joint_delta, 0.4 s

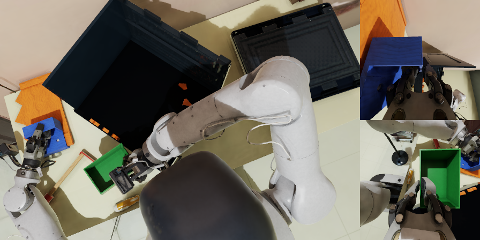R joints -128 86 131 -118 19 -11 -14, 262 138 199, -7 79 -60, 99 12 3, 3. L joints 64 -61 -87 -57 -30 -11 -53, 568 318 89, 77 -63 -5, 6 0 100, 4. Camera 169 -7 1166, 16 -10 -98, -51 -86 0

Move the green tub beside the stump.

R381721566728634524629497 L500500500500500500500496
